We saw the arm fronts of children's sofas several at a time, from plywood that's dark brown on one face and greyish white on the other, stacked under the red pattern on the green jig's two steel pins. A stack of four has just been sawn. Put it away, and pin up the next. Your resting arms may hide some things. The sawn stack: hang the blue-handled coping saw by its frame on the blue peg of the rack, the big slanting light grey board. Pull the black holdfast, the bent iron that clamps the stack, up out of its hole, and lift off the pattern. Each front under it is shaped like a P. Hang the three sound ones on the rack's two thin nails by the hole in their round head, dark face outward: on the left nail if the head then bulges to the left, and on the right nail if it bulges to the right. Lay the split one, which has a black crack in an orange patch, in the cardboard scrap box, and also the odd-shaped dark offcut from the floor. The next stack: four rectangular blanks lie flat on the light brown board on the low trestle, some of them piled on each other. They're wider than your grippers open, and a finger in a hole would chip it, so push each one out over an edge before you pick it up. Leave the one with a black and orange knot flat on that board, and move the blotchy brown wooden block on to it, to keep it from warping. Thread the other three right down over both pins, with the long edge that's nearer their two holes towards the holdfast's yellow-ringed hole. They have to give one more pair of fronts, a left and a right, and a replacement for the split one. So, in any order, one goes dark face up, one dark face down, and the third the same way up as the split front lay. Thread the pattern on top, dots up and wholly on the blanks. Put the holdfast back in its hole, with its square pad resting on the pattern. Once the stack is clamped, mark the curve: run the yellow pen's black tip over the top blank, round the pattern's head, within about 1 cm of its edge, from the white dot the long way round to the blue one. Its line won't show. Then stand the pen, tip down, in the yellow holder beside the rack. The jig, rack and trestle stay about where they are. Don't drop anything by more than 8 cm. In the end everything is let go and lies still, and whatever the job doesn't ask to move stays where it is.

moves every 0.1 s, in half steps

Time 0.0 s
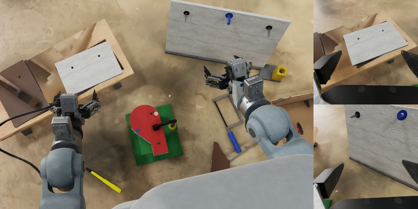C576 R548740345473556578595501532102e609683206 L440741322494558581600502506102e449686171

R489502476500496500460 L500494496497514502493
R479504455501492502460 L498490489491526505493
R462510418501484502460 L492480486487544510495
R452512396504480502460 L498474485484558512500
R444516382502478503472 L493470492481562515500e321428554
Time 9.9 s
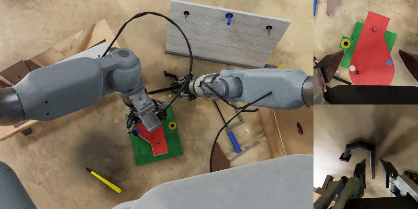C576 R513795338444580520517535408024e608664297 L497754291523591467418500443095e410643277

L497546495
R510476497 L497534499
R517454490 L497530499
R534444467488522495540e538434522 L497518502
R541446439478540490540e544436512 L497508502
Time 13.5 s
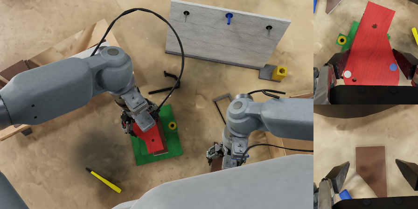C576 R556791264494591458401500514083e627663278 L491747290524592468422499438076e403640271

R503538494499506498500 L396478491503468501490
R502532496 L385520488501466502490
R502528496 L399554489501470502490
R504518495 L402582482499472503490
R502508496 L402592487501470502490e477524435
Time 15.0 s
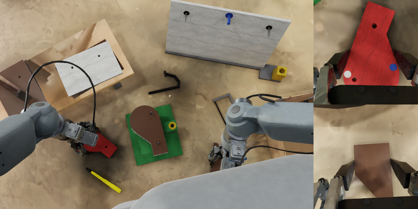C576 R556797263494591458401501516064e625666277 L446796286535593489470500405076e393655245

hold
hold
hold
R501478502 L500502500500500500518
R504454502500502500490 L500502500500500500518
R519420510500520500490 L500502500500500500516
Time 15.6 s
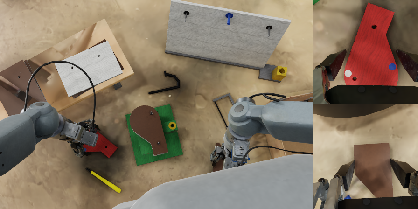C576 R558791262493590458402501520064e629661276 L445796286534593490470500405090e393655245

R534396515501538502490 L501502502500500500506
R556390517503548501490
R555390512501552502490
R570400513498556501490 L502476499
R581410520501556502490 L504452500
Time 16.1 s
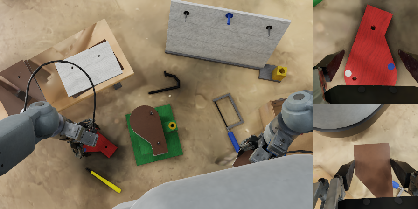C576 R574765267474590466422501562064e649631263 L445794286534593489470500405093e393653245

R600426521502556499490 L526420506499512498500
R606436520500556500490 L553402509498522497500
R611444521500554500490 L577394514500530496500
R619450522499554498490 L582398511500534496500
R623472522498558497490 L585398511500534496500e506486527
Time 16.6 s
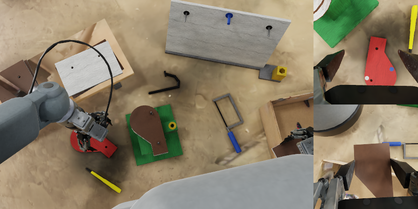C576 R601749273459590484464500593064e654602251 L459770287532592479449498414093e390645248

R629492523500562496490 L587398510500534496500e511492531
R621536518501558497490 L598412513500536496500
R614570518499554498490e503538529 L606424515501536497500
R573596507497536499490e505574536 L614436513501536497500
R549604502498518497490 L614444513501534497500
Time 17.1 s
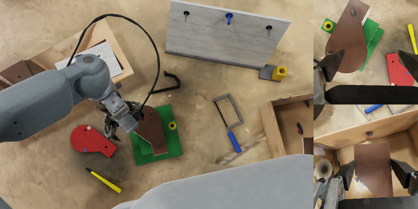C576 R624763277457590502507501600064e653606253 L484751290526592469425499434093e398645263

R517606502500508500490 L594458511499528498500
R511606503 L568470510500520500500
R507600500 L527486507501508502500
R507594500 L507494505
R507572500 Le500478512
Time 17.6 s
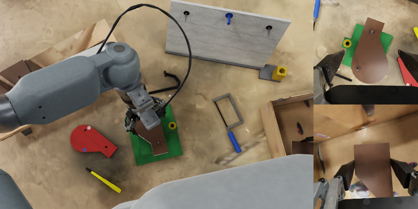C576 R625787277457590503509501600064e651629258 L496746291523591466418500443093e407646273

R507550500 Le501476513
R506524503 L496500500
R504508502
hold
hold
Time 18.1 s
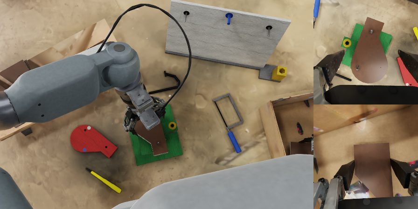C576 R626792277458591503509501600064e650634259 L496746292522592467418499443093e407644274

hold
hold
hold
hold
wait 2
R498500501500500500521 L502520499
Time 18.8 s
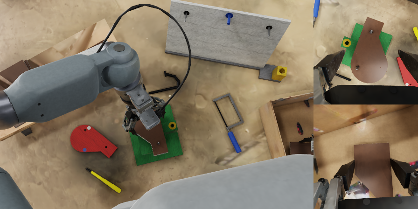C576 R626792277457590503509501600065e650634259 L496746292522592467418500443093e407644274

R498500501500500500521 L503538498
R498500501500500500518 L500558493
R498500501500500500506 L500566496
L498556497
L496544498
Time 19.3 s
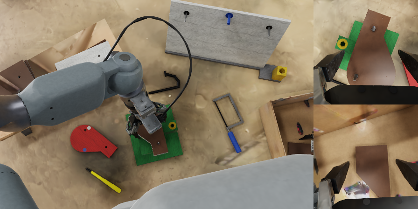C576 R626792277457590503509501600084e650634259 L497757290523591466418500443093e410649275

R500476500 L496534500
R500450500 L497530499
R504422502 L498518501
R498408501 L498508501
R494402501 L497504502500500500460
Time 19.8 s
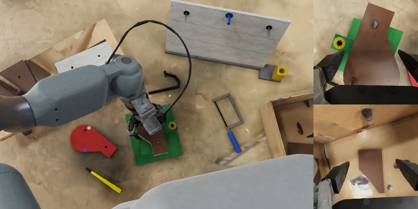C576 R627776278458591503509501600084e653618256 L497763290522591466418499443089e412651275

R491402501 L497502502500500500460
R469400506500518500466 L498502501500500500460
R451396512502532499466 L498500501500500500460
R411414514503548501475 L498500501500500500460
R390434521504560500493 L498502501500500500460
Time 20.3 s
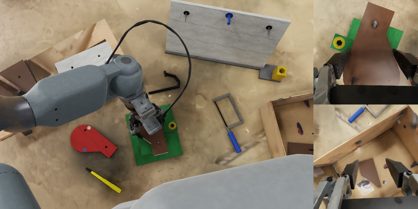C576 R617753282463591517538498592051e653598251 L497763291523591466418499443077e412651275

R367480517504560502500e498498508 L498486501
R366518519503560501500e507556524 L498472501
R364540511491552496500 L500458500
R368542516483544491500 L500454500
R382558528473536485500 L500452500
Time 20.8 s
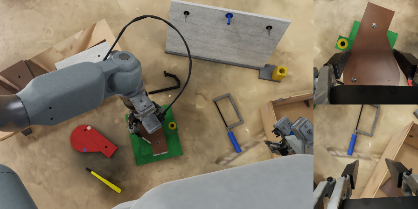C576 R587761286483596524578498562051e652616256 L497756291522591466418499443077e410648275

R397576525462532482500 L500452500
R420594534461532481500 L504468500
R438608533462532478500 L504486500
R464592530470526480500 L502496499
R478570526479518484500 L502496499
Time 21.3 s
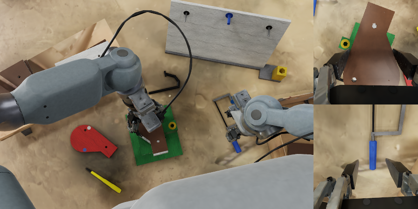C576 R568781289500600493591503541051e639654269 L497751291522592467418499443077e408646274

R501538518491510489500e463530535 L502496499
R506512510e488502523 Le501490506
R512502505 Le500490504
R507502500
R504502500
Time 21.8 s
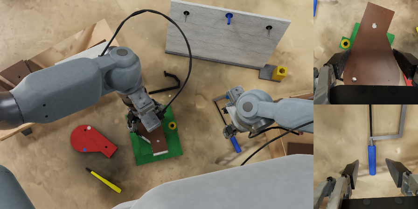C576 R568786291504599489593500537051e634658273 L497751291522591466418499443077e408645275

R504502500
R504500500
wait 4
R499516503 L504498528512500498490
R499532505500498500500 L507496556525502495490
R498540504 L506490595543502494490
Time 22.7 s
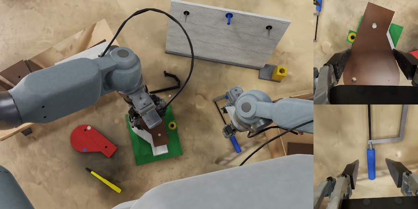C576 R568790292504599490593500537051e632660274 L498751299524595479417509445077e407644275

R499538498e478504534 L510486626555502491490
R501534497e480496537 L516482632559504490490
R502528503 L515482630557502490490
R501516502 L513484626557502490490e491520480
R497506499 L510490626557502490490e497530479
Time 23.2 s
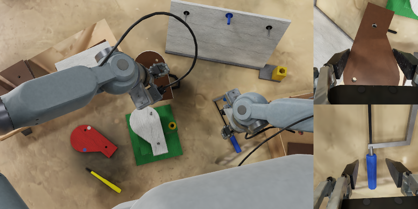C576 R568796292504599489593500537051e629660279 L502746334533590530418543462076e405644272

R497502499498500501460e491486528 L511492623557502490490
R497502499498500501460e489482534 L506490630558502492490
R501500506502498499461 L506494628555502491490
R498500501500498500480 L505498629555500491490
R498500497500500500483 L500502604544500496490
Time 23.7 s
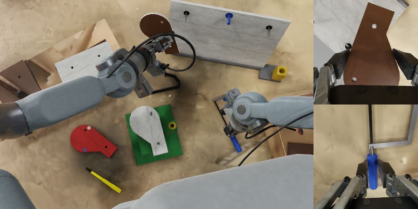C576 R568796292504599489593500538018e628658282 L507742367542559569423563493076e409653271

R497500499500500500483e491484528 L494508575531500498490e531542498
R497500499500500500483e491484528 L492506542516498500490e515528494
L487508514
L494500506
L496498505
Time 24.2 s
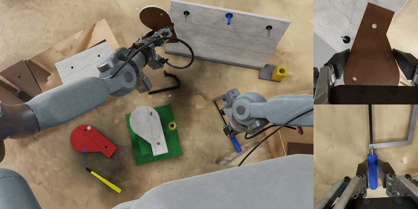C576 R568796292504599489593500538018e627657285 L507743374542552574423564499076e413658271

L496500505
L496500505
L497500502
hold
hold
